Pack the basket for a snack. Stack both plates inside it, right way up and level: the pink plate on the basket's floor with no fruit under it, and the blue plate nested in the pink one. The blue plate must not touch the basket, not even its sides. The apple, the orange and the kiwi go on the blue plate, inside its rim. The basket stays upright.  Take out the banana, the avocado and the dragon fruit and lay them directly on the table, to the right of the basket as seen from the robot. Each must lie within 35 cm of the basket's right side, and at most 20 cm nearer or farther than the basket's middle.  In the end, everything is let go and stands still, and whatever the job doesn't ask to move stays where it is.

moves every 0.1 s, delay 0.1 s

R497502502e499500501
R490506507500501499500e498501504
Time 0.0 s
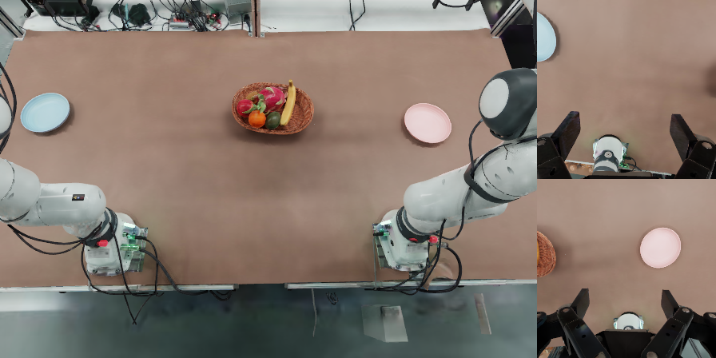C568 R635649441501600492600498491085e629605331 L365653436500600496598501519086e365604322

R478514514500503498500e495503509
R463523523501505496500e492504515
R447533530501508495500e488507521
R433542534502509494500e485509526
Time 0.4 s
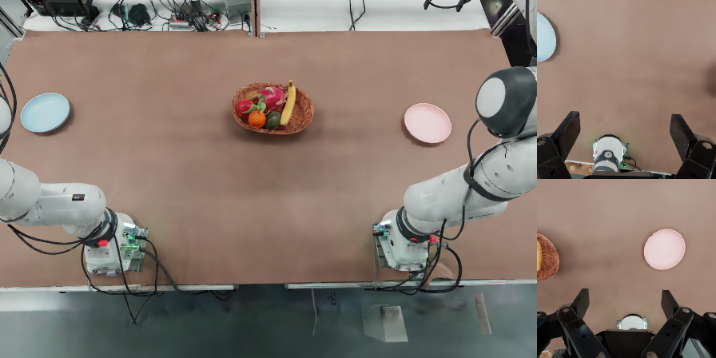C568 R628653444502600492599497489085e628606333 L365653436500600496598501519086e365604322

R422549535502510492500e481511529
R412555533503511492500e478513531
R402560528504511493500e475515531
R394564522505512494500e472517530
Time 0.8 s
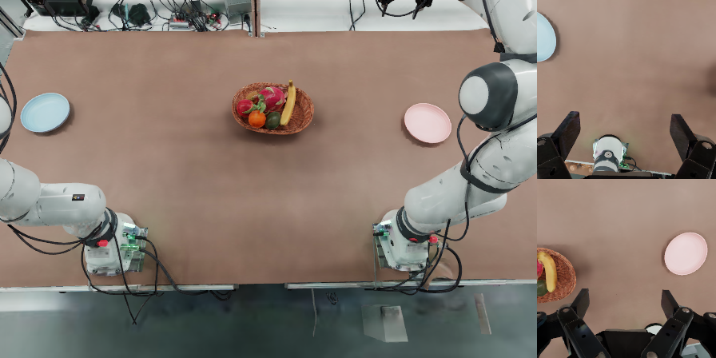C568 R602669454506600493598492480085e622609341 L365653436500600496598501519086e365604322

R387567513506512496500e469519529
R382568503506512497500e467521526
R380568492506512499500e465522523
R381567482505512500500e464523521
